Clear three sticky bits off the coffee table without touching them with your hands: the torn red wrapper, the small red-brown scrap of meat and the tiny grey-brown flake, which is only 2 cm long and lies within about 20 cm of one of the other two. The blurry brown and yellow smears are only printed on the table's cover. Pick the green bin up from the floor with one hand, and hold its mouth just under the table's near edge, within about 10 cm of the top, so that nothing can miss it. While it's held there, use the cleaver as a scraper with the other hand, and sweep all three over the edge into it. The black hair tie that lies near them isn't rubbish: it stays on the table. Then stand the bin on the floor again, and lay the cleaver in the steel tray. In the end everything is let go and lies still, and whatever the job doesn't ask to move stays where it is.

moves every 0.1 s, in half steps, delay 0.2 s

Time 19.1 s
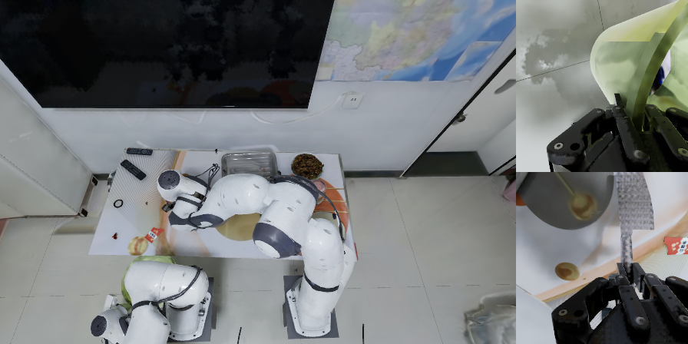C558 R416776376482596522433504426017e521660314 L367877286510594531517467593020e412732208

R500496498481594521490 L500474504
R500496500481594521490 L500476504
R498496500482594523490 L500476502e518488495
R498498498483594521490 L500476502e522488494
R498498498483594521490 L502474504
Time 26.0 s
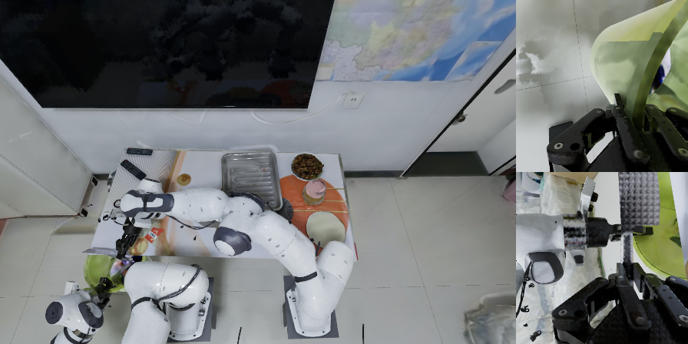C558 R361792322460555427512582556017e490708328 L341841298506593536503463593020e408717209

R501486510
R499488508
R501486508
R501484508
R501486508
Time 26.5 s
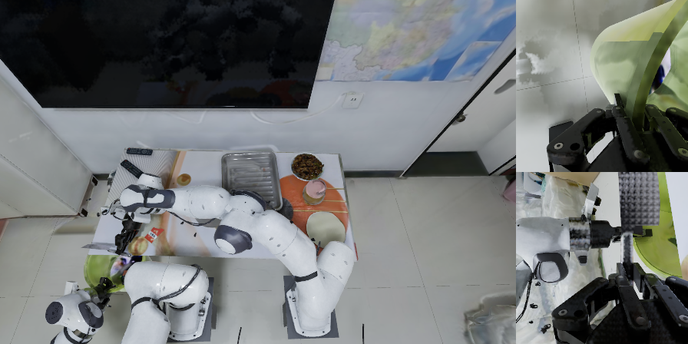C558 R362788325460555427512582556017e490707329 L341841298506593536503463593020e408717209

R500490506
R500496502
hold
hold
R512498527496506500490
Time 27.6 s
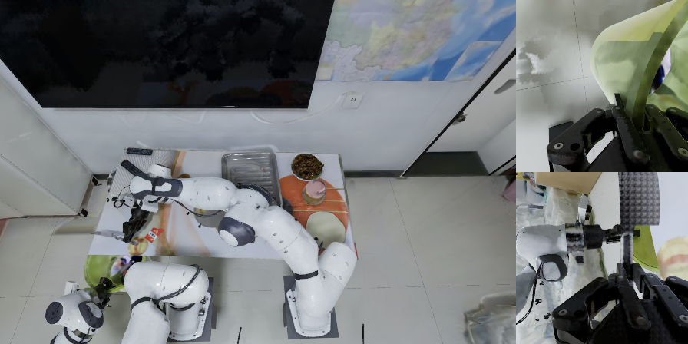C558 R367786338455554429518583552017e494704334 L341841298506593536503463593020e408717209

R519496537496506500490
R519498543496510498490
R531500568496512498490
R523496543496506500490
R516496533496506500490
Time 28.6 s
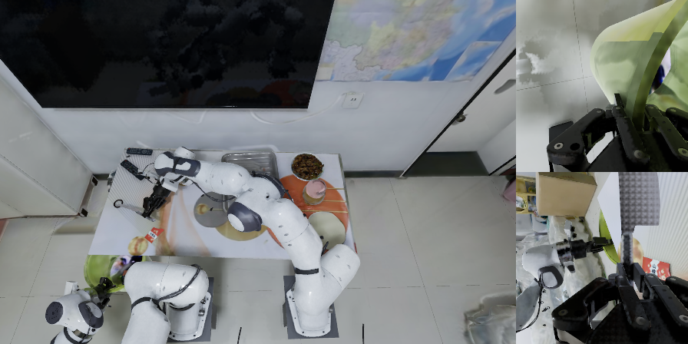C558 R381787366445552435529585543017e503702343 L341841298506593536503463593020e408717209

R524500560496510498490
R523498545494508500490
R512498527498506500490
R506498522498504500490
R510498525498504500490
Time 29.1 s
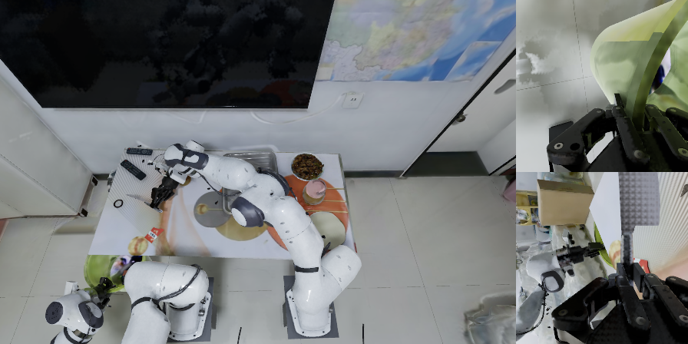C558 R386788377442551437534586539017e506703346 L341841298506593536503463593020e408717209

R509496521496504500490
R507498516e496502498
R503498512e494502496
R501498512500502500490
R503500512
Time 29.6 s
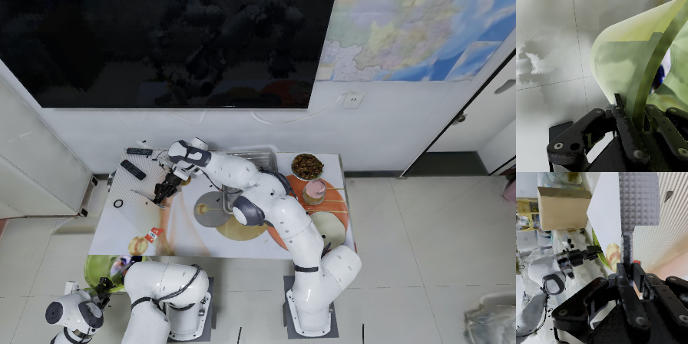C558 R388788382440551438536586537017e507704348 L341841298506593536503463593020e408717209

R507500514498504500490
R503498508
hold
hold
hold
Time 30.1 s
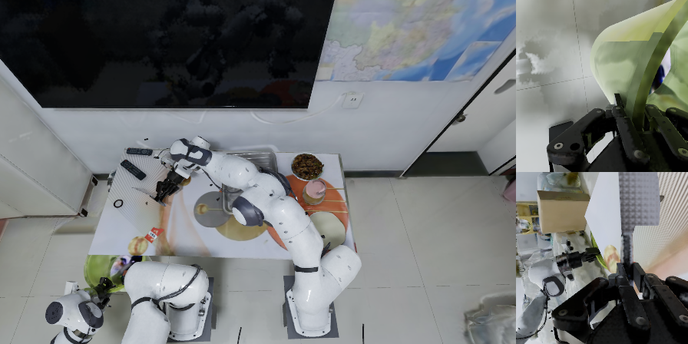C558 R389788385439551439537586536017e507704348 L341841298506593536503463593020e408717209

hold
hold
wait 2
R496528502
R492558505
R492560505502500502490
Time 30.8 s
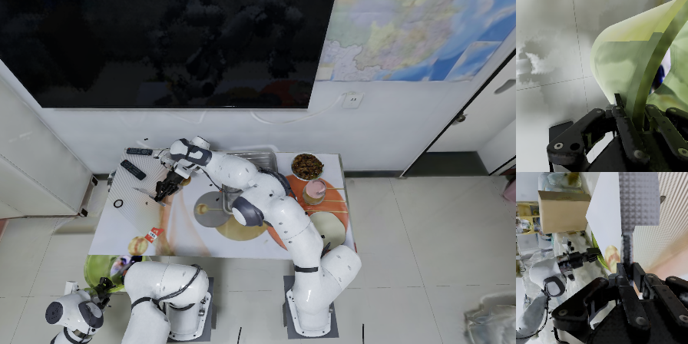C558 R389788385439551439537586535017e506705348 L341841298506593536503463593020e408717209

R490548501
R488534497
R485534485
R484530477500498500490
R479510463502494498490
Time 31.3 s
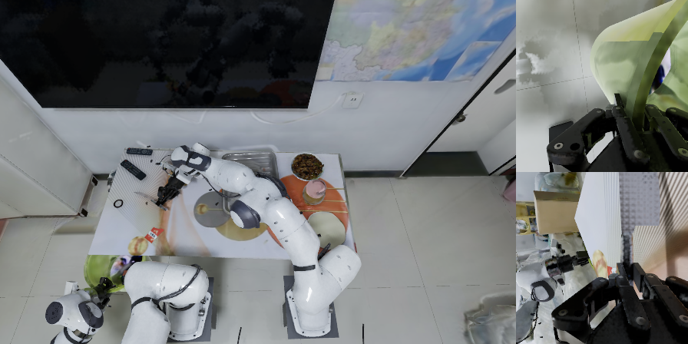C558 R387801384439550439536586536017e504714348 L341841298506593536503463593020e408717209

R476506449500490498490
R474504442500490498490
R476502448500492498490
R478500449500494498490
R478500445500492498490
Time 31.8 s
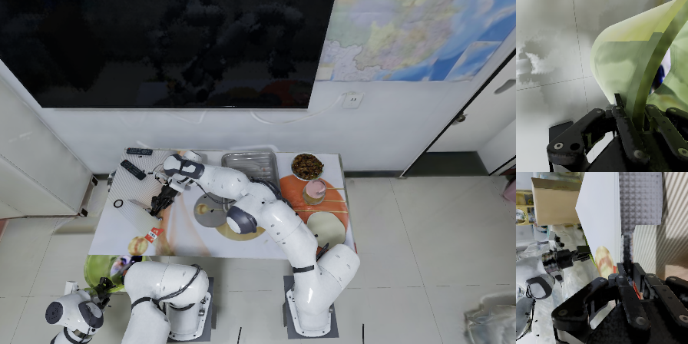C558 R381803373443550435533587538017e500717345 L341841298506593536503463593020e408717209

R478502445500492498490
R478502447500492498490
R478502447500494498490
R478502445502494498490
R480502445502494498490
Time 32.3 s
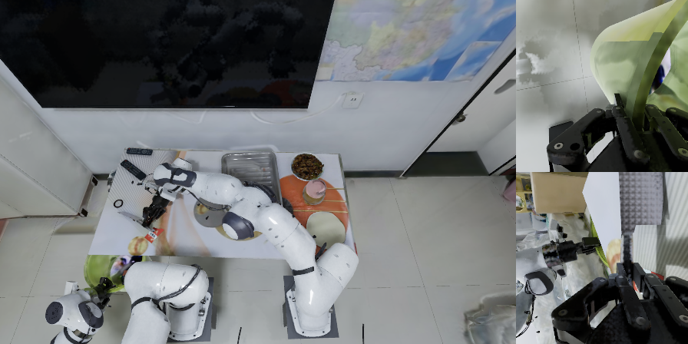C558 R375803358448550431531587539017e497716341 L341841298506593536503463593020e408717209

R480500443500494496490
R482500447500494498490
R480502447502494498490
R480502445502494498490
R480504443500494498490
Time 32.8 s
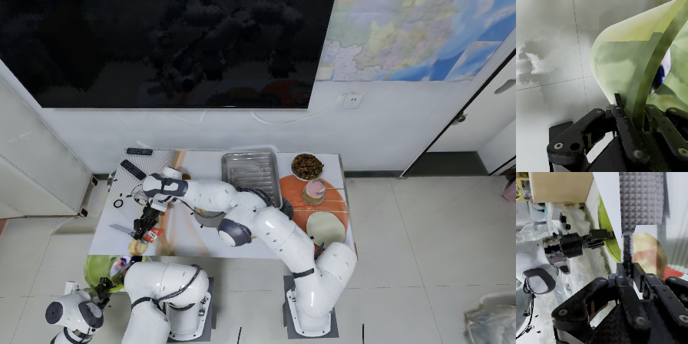C558 R369803344453550427530586540017e493716336 L341841298506593536503463593020e408717209

R480502445
R480502447500496498490
R482502445
R482502443500494498490
R482502445e482502469
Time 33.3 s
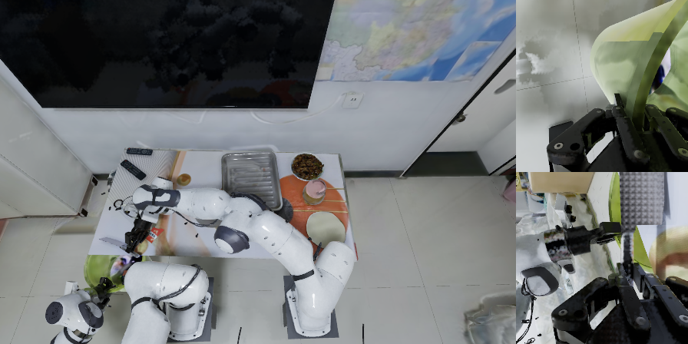C558 R364803329457550425529586541017e489716331 L341841298506593536503463593020e408717209

R482502447e484500467
R482496447502498498490
R484490449
R495462484
R505448508
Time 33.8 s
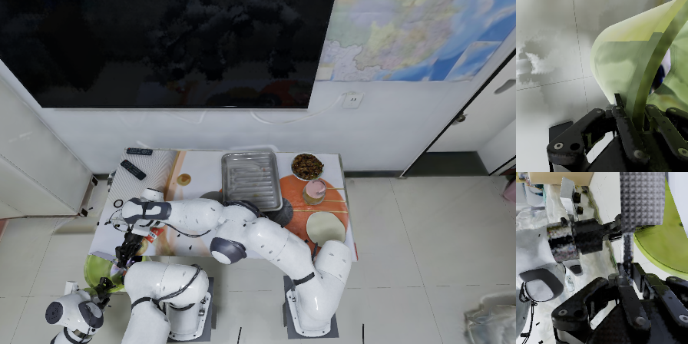C558 R359802314460550423528586542017e486716324 L341841298506593536503463593020e408717209

R509444519
R509472507
R506486506
R507486512
R509478517
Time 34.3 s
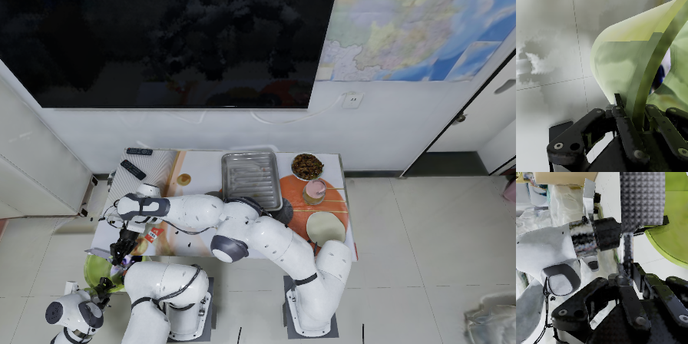C558 R359792314460550424528586542017e487709324 L341841298506593536503463593020e408717209

R509482511
R507490508
R506492506
R507488508
R507488508e499488490
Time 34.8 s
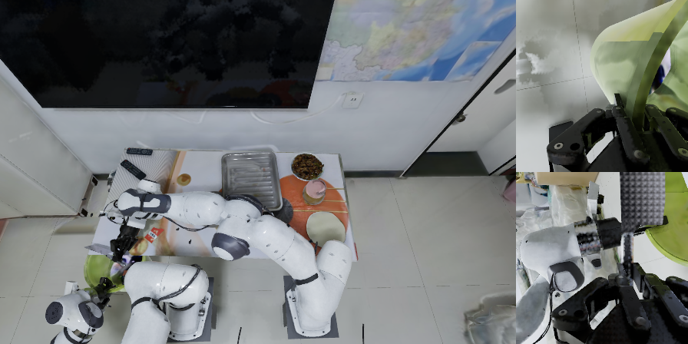C558 R360788317460550424528586542017e488706324 L341841298506593536503463593020e408717209

R507490508e497490488
R502494502
hold
hold
hold
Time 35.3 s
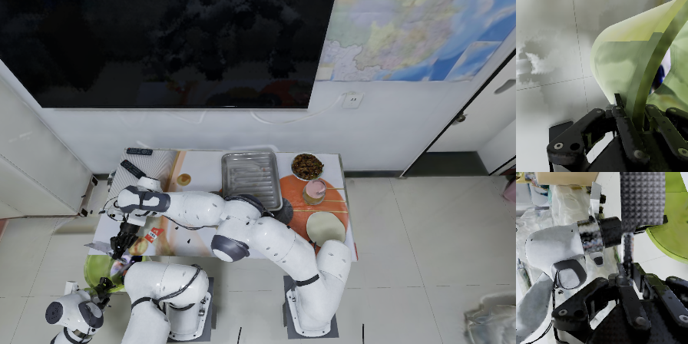C558 R361785319460551424528586542017e489704324 L341841298506593536503463593020e409716209

R525502518 L522500498
R549502539498498500490 L544500499
R553500540 L548500497
R549498539496496500490 L540498495
R546502533 L536500498
R557502540 L542502501
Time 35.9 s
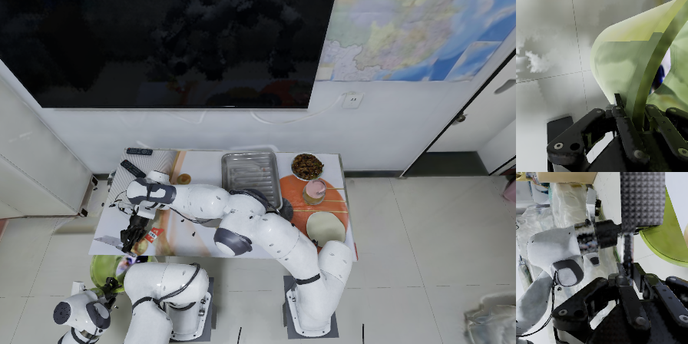C558 R370786326461549423528587541017e492701327 L348841298506593537503463593020e413715208

R542498531 L530500500
R540500525498496498490 L528500494
R544504529 L534500496
R559502546498496500490 L546500499
R543498535 L530500498
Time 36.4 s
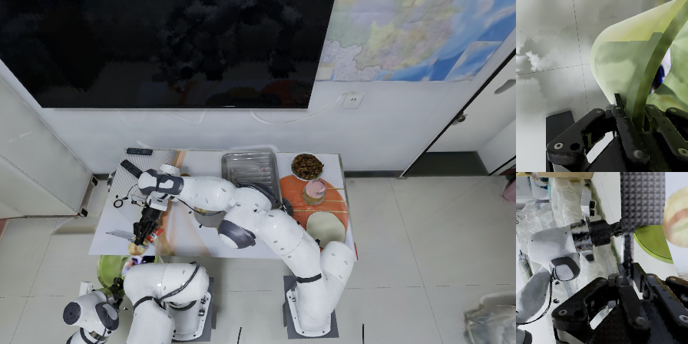C558 R381786335463549421528587541017e496697331 L357841298506593536503463593020e417713208

R538498525498498498490 L528502496
R542504529 L534502496
R561502544498496498490 L546500499498502500490
R544498533 L532498498
R538504527 L528500496
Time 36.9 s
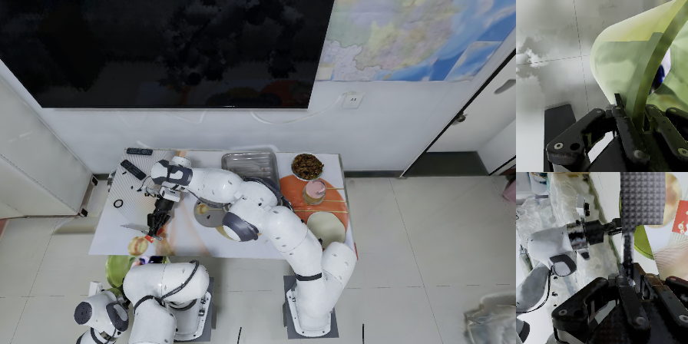C558 R393787345464548420528587540017e500695335 L366841298506593536504463593020e422711207

R540510529500498500490 L534502498
R559510544498496500490 L546500497
R540502531 L530498496
R521528517 L510500497
R513556507
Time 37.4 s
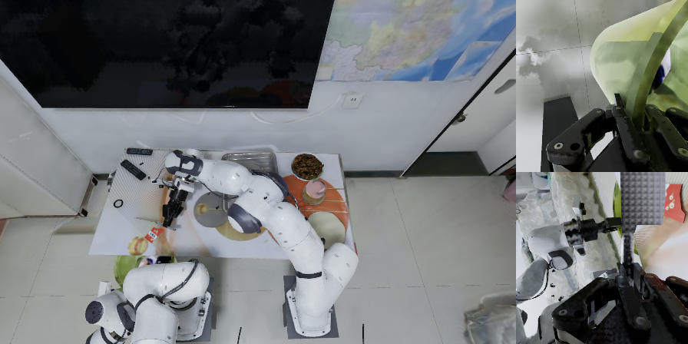C558 R406788355466546418526588538017e504695340 L375841298506593536504464593020e427708207

R519560515
R511546509
R496538496
R488534475500496498490
R486528469
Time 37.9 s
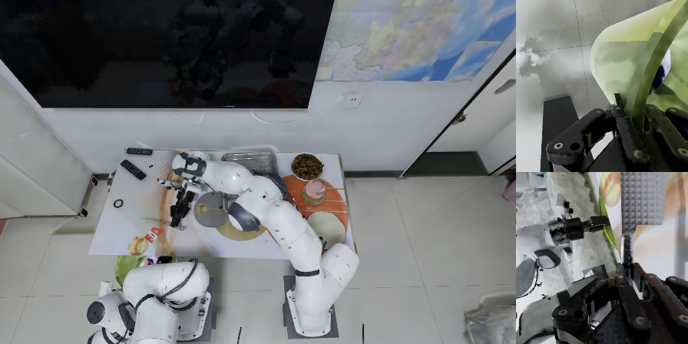C558 R410799357466546418526588539017e503701343 L375841298506593536504464593020e428708207

R485508459500494498490
R482504445500490498490
R484504437500486498490
R484502441502486498490
R486502445500486496490
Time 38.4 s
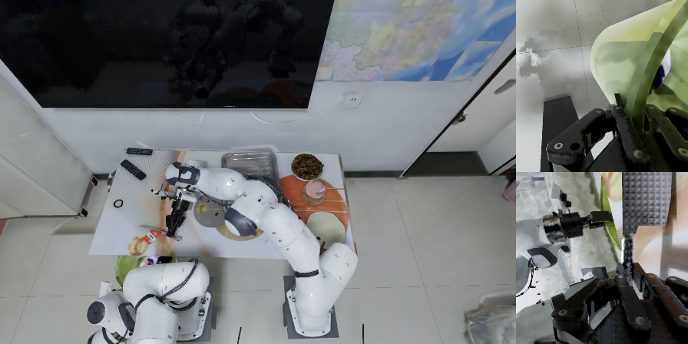C558 R406803346472545415524589539017e500703340 L375841298506593536504464593020e427708207

R488500443500484496490
R490502441500484498490 Le492492503
R490502441500488498490 Le490492503
R492502440500494498490
R494502442500496498490
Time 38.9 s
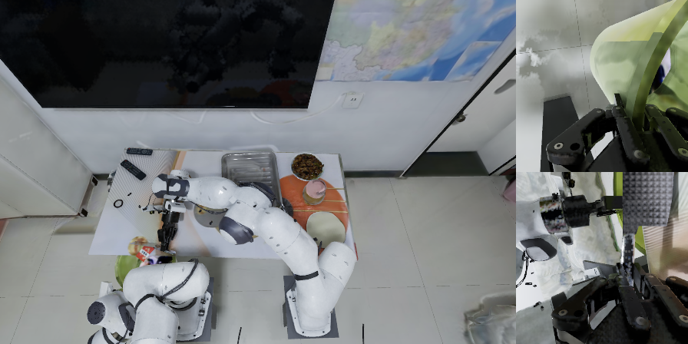C558 R402803330484545412520588542017e495704335 L375841298506593536504464593020e427707207

R496498442
R494494442
R496466474
R502438504
R506436522
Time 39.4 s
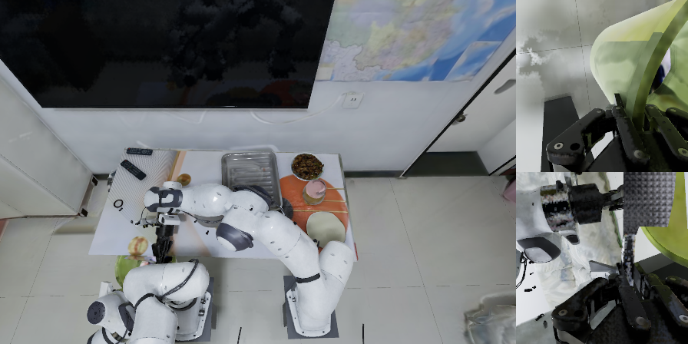C558 R400802315488545412520588542017e494700330 L375841298506593535504464593020e426707208

R510446527
R508456532
R506458532
R530480534508498497490
R550508533514498497490
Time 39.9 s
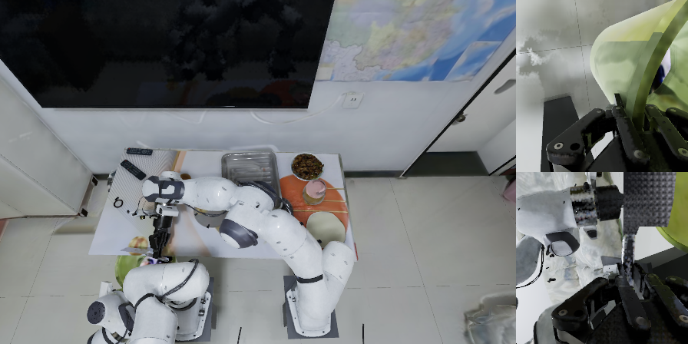C558 R401787321487545412519588542017e497692330 L375841298506593536504464593020e426707208

R550510529514498497490e524464502
R550502533512500499490e528464502 Le492492503
R555506536514500499490 Le490492503
R563510540514500499490
R540504523510498497490
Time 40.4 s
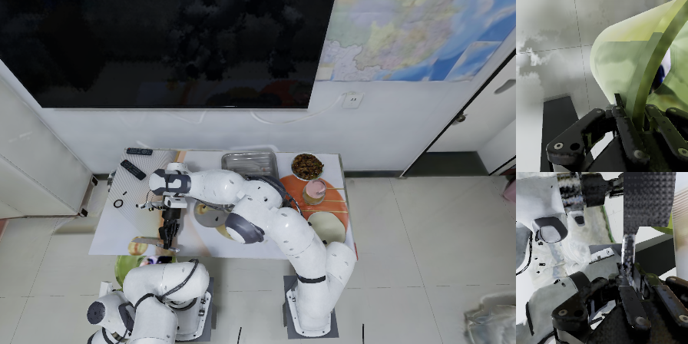C558 R412787331489554417521583551017e502685330 L375841298506593536504464593020e426707208

R538504523510498497490
R548510533514498497490
R561508542516500499490
R542500527510500499490
R531504518510500499490
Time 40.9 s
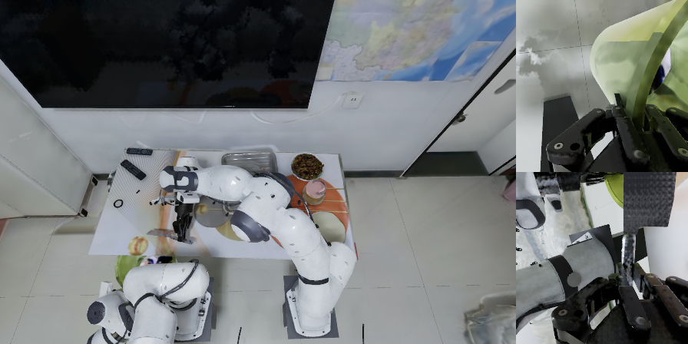C558 R425788340490563423522577560017e507678329 L375841298506593536504464593020e425706208

R529508518510498499490
R533504520508500499490
R525500516506500500490
R519504513
R515504509506498500490
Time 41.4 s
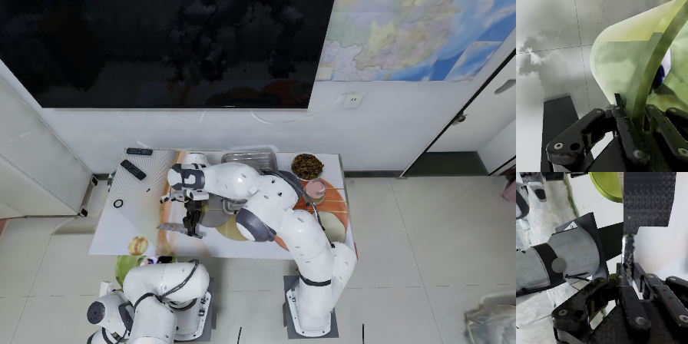C558 R434789345490568428522572565017e511673327 L375841298506593536504464593020e425706208

R515502509
R513500509
R515502509504500498490 Le492492503
R515502509 Le490492503
R508500505
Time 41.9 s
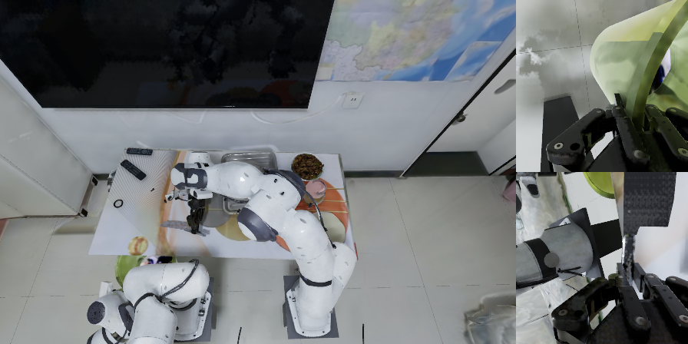C558 R437790348491571430522570568017e513672327 L375841298506593536504464593020e425706208

hold
hold
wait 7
R525502516506500500490 L500518500
R549504535512500499490 L500536498
R548502531510500499490 L500538498
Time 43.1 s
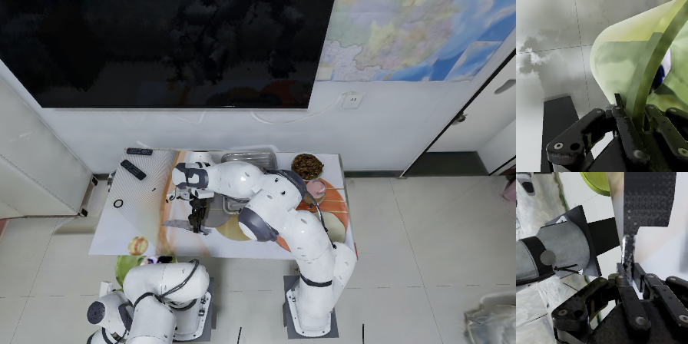C558 R439790350492572431523568569017e513671327 L375841298506593536504464593020e423706208

R544502527510500499490 L496534498
R546508533512498497490 L494530494498504502490
R559506542512500497490 L495540490
R559502542512500497490 L493542492500504500490
R557506540514500497490 L491542489500506500490
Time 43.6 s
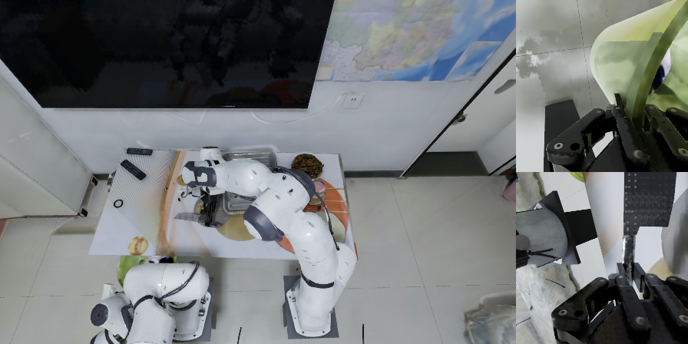C558 R452791359493579439524560576017e518667325 L375850297506593536505464593020e422714207

R557508536514498497490 L489540487500506500490
R557506538512500499490 L491540487500506500490
R559504542512500499490 L491540489500506500490e496538498
R557504540512500499490 L491540487500506500490e500540498
R557506538512498497490 L491540489500506500490
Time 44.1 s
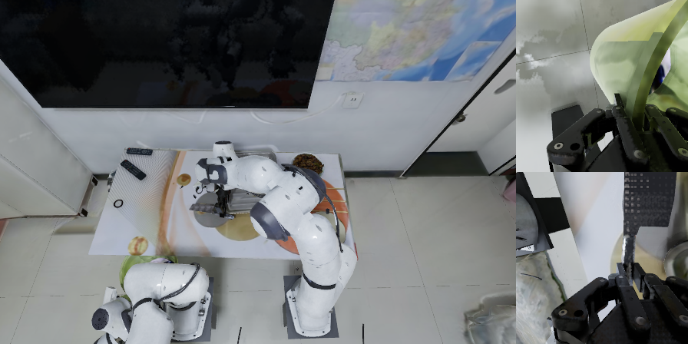C558 R467793370495586449525550583017e523663324 L372860294508593535510464593020e418722206

R557506538514498497490 L491540487500506500490
R557506540514500497490 L491540487500506498490
R557504540512500497490 L489542487500506498490
R557506540512500497490 L489542489500506500490e488532505
R557506540512500497490 L491540489500506500490e488530505
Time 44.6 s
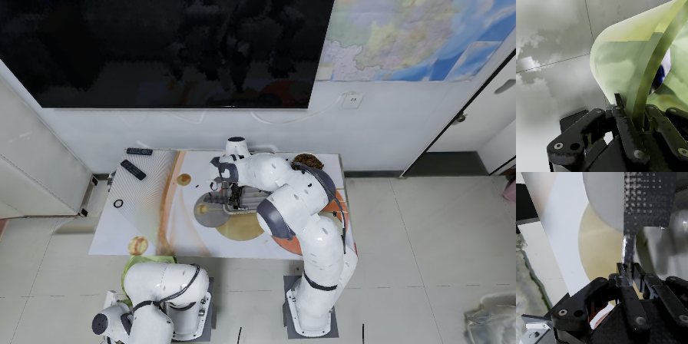C558 R482794381498591460526540588017e528660323 L370870290510593535515464592020e417731206

R557504538514500499490 L493538488
R557504540514498499490 L495536488498504498490
R559506540512498497490 L491536489498506500490
R557508540512500497490 L494534494
R555508542514500497490 L498534494e471514510
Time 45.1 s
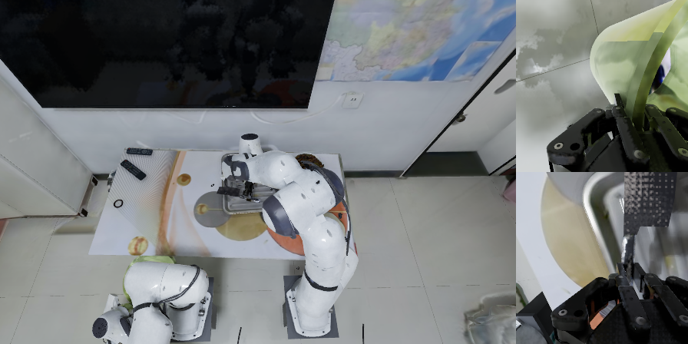C558 R497795392500596471526528592017e532659324 L368880288511593535519464591020e414738208

R555510536512500497490 L500530494500502500490e471510510
R542532525508500497490 L498534494
R527552520506500500490 L496536498
R511562511 L502534502
R500552504 L504528500e481514509
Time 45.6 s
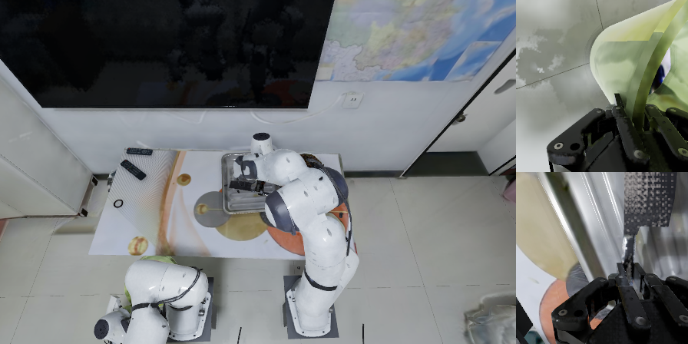C558 R510800401502598480527519595017e533659326 L366888286512593534521464591020e409742210

R496530502 L500518496e475502510
R498524502 L498516496
R500514502 L500510498
R498506500 L502504498
R498500502500500502527 L502500498500500500533
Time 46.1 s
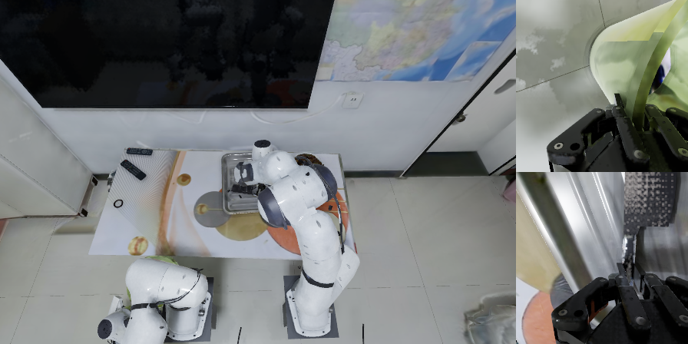C558 R511810402503598481527518595017e529664331 L366894287512593534521464591020e406746212

R498500500500500500527 L502500498500502500533e482492505
R498500500500500500527 L502500498500500500533e482492505
R500500498500500500519 L503504492498502498524
R502500500500500500510 L500502496498500500515
L502502498500500500506
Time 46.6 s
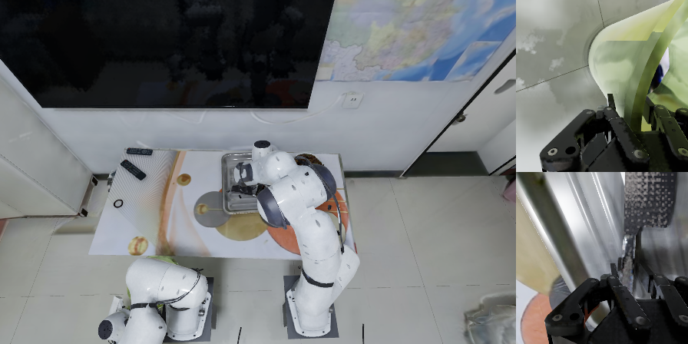C558 R510811402502598481526517595038e529664331 L367894287512593535521463591042e405746212

R500478502 L499476490
R498458504 L495452482
R500436504500500500512 L494430472
R502434504498500500512 L494428472
R502434504498500498528 L494428476
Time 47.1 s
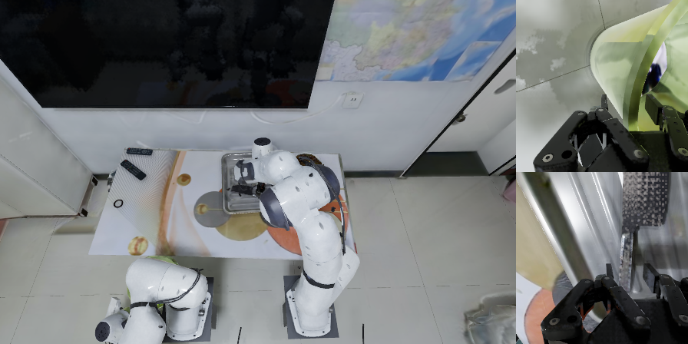C558 R510805403502598482526517595045e531662329 L366889284511593535521463591052e405740211

R500432504500500498519 L494428476
R498438504500500498532 L494430474500500498509e539442487
R500446502500500500524 L496436476500500498509e543450489
R502472502500500500515 L499464488500500498507
R502492500500500500506 L504490498
